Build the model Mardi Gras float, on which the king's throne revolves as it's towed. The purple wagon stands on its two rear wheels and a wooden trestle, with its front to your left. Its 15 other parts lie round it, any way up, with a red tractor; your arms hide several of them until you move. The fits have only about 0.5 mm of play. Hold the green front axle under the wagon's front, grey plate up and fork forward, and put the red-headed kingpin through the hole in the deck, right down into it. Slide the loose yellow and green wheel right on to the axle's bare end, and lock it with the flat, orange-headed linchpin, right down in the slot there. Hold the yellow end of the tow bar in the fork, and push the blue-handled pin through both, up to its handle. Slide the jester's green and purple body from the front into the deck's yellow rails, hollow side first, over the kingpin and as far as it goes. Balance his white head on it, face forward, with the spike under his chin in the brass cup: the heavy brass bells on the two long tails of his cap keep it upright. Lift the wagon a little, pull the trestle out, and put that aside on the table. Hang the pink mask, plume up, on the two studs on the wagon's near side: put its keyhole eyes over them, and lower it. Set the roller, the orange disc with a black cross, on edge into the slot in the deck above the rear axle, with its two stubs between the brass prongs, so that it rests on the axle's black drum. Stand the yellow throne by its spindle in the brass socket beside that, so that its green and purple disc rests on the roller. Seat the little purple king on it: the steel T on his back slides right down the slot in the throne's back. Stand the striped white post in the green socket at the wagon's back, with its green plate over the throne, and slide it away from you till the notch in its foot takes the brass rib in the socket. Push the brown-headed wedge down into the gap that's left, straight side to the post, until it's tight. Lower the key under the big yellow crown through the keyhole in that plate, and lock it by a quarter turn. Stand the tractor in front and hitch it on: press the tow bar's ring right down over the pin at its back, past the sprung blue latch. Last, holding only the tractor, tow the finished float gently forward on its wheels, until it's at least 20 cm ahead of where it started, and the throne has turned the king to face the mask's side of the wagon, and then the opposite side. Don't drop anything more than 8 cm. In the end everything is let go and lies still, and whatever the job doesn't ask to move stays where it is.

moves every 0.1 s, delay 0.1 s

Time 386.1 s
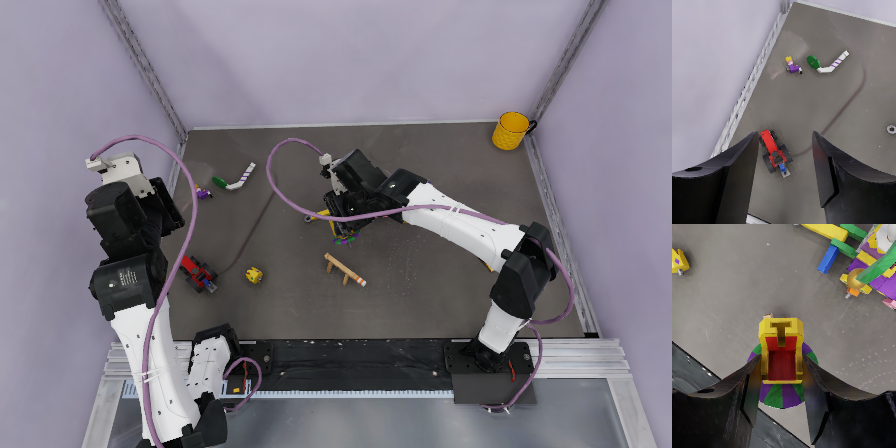C560 R498694359451581532576522561034 L405651349467539586594502535046

R542465541523472532490
R540470546532472531490
R537471550539471530490
R538477550545473526490
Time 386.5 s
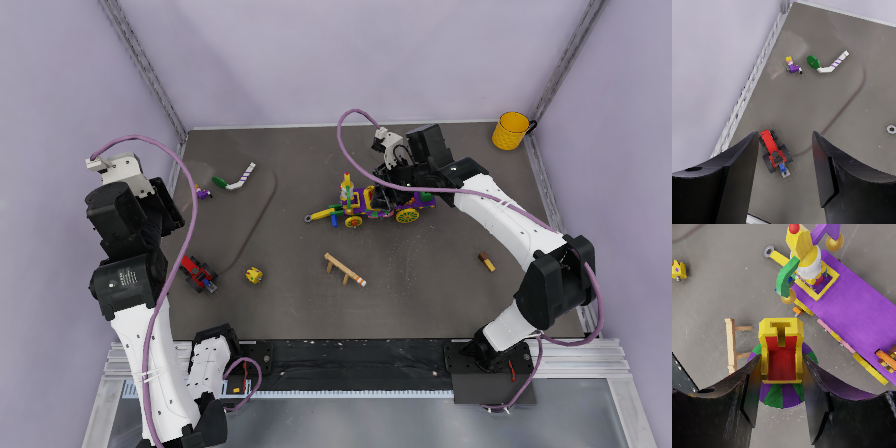C560 R516690374433566534564528571034 L405651349467539586594502535046

R539479549549475522490
R532490541543480516490
R526500535536484511490
R513510522524487508490
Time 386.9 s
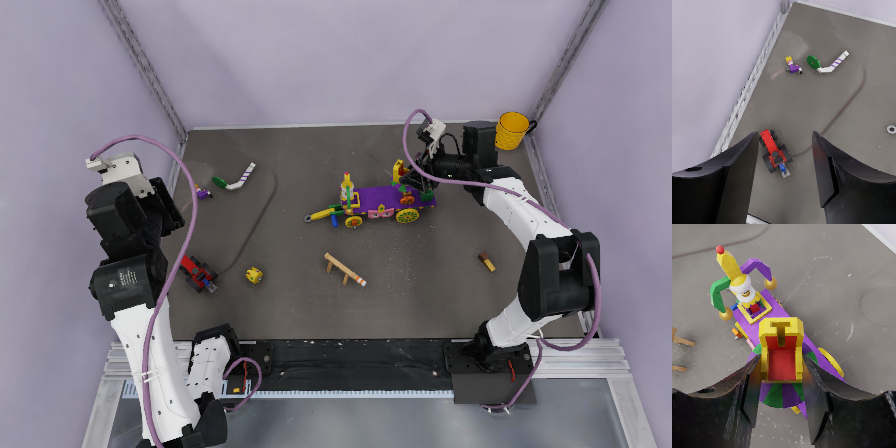C560 R535690394418535545550508586034 L405651349467539586594502535046

R506515511515490506490
R499515499508491504490
R497515493502493503490
R496509490501494503490
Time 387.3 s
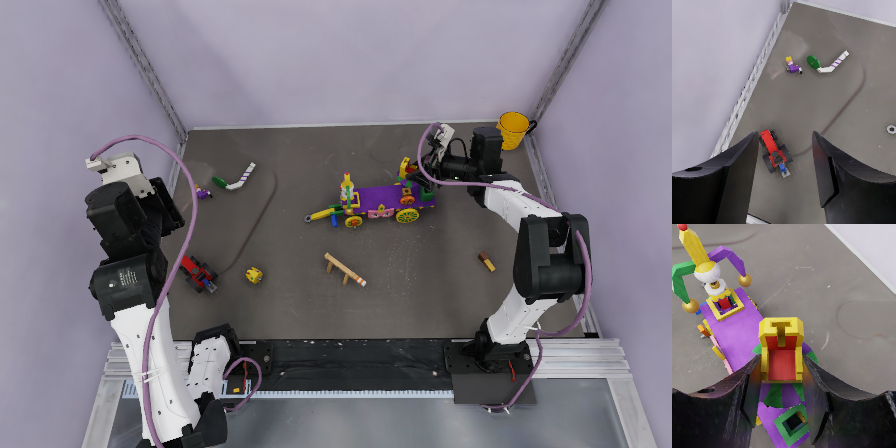C560 R539697400415528545547500588034 L405651349467539586594502535046

R495505490501494503490
R495502490501495503490
R495501491501495503490
R496501491500495503490
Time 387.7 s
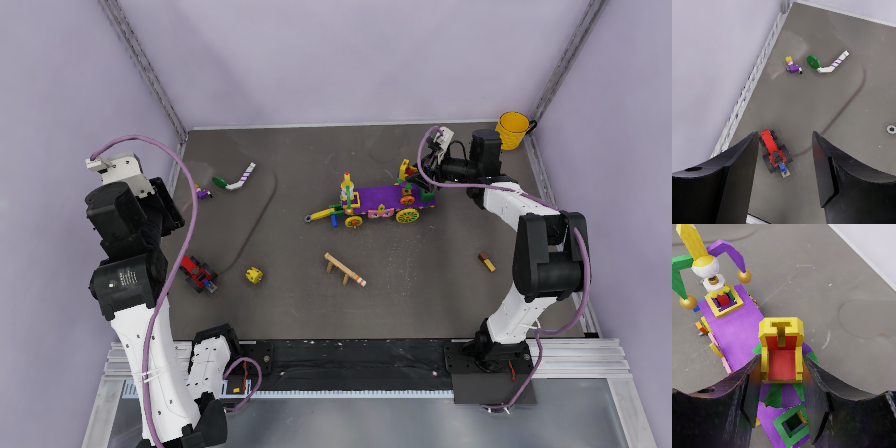C560 R539698400415527545546499589034 L405651349467539586594502535046

R496501490500495503490
R496501491499495502490
R497500494500497502490
R499498497
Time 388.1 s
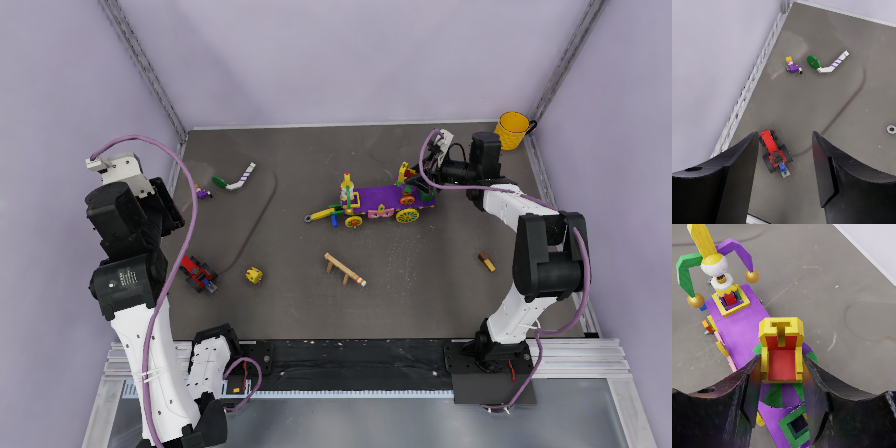C560 R538699398413526542543500590034 L405651349467539586594502535046

R500499498
hold
R501498501
R500498501
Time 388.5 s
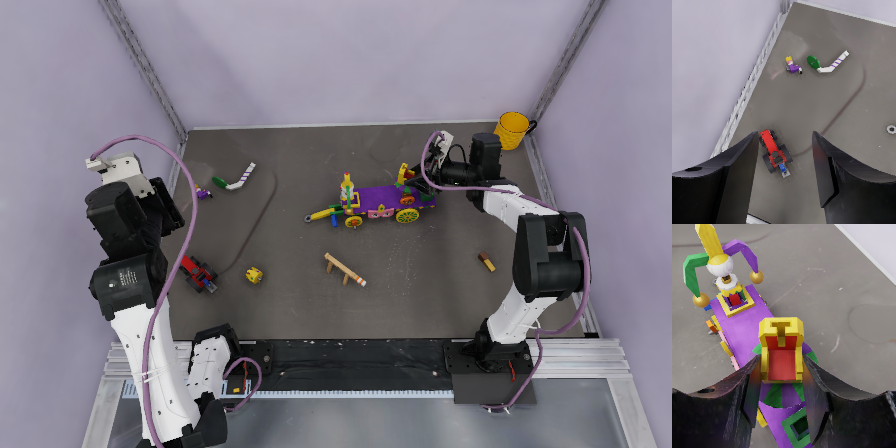C560 R538699397412525540542500591034 L405651349467539586594502535046

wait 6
R500500500
R499501500
R499502500
R499504500
R499506499
R499508499
R499509499
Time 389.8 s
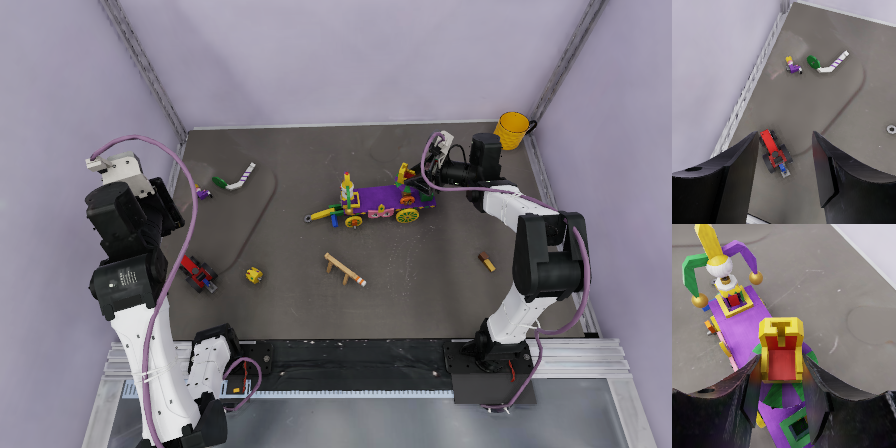C560 R538699398412524541542499591034 L405651349467539586594502535046

R500510500
R500511500
R499512500
R499513500
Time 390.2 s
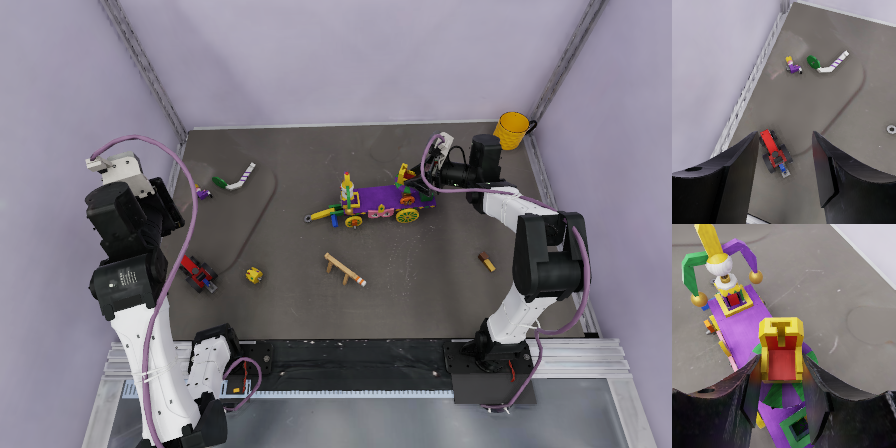C560 R538699397412524541542498591034 L405651349467539586594502535046

R499515500
R500514500
R499514500497500499490
R499512500497500499490
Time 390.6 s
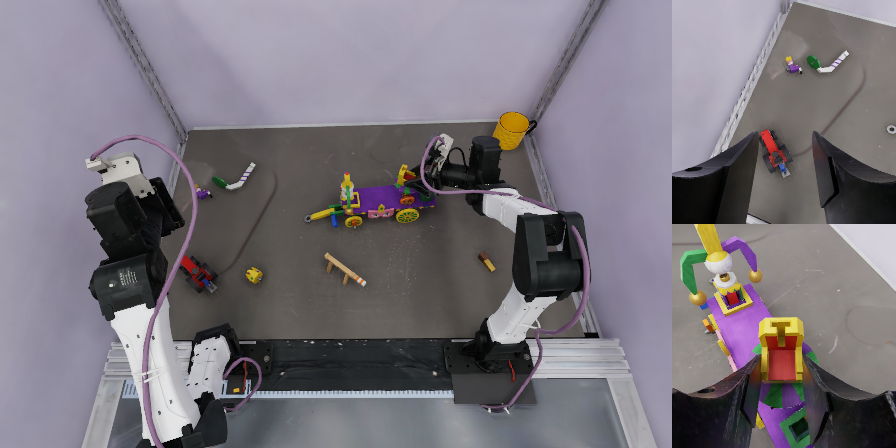C560 R538700397412523541542498591034 L405651349467539586594502535046

R499511500497500499490
R500511500497500499490
R500511500497500499490
R500510500497500499490
R500507500
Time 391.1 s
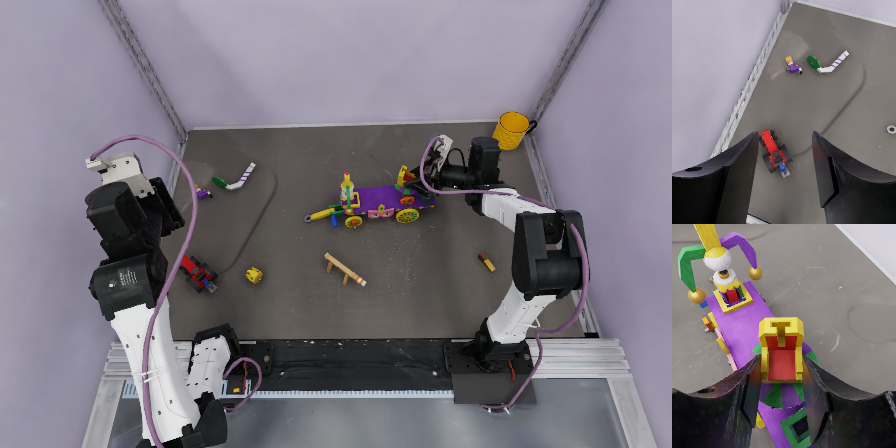C560 R538702397412524541542499591034 L405651349467539586594502535046

R500505500
R500505500
R501505500
R501503501
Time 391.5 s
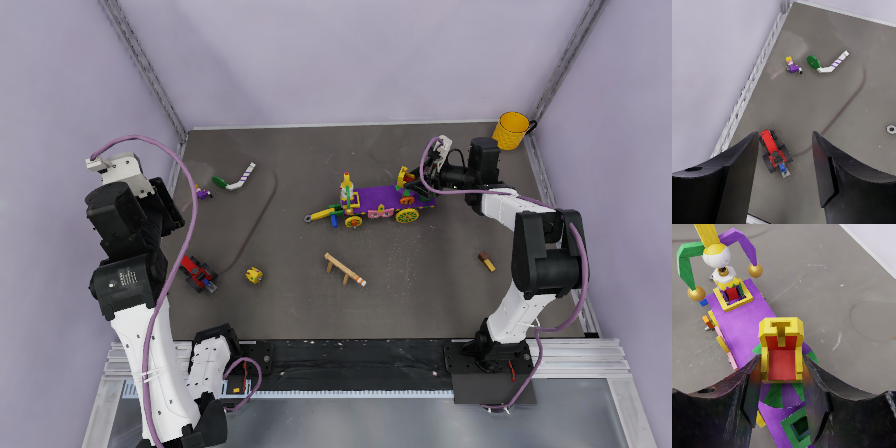C560 R538703397412525540542500591034 L405651349467539586594502535046

R501498501
R499494500
R499494500
R499494500
